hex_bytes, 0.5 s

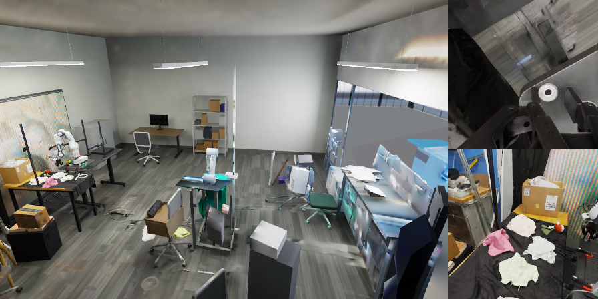R -3121 1926 4326, -1 100 1, 69 0 73, 33. Camera 1968, 0 34 94, 100 0 0

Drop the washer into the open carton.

8007FA7ED8008008009F4
